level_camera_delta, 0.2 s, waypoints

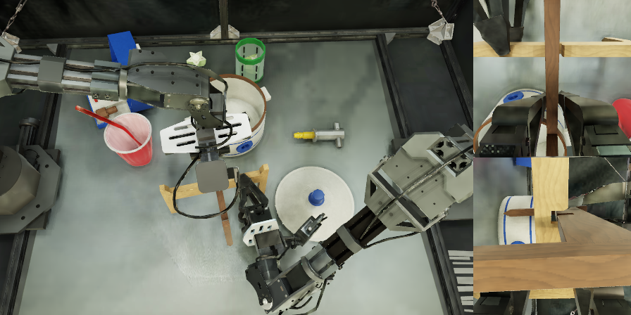R 12 673 278, -21 0 98, 2 -100 0, 34. L -51 646 326, 3 100 0, -98 3 -21, 12. Camera 778, 0 90 44, 100 0 0

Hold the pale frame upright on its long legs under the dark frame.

R500498497499499501466 L496520499500500503488
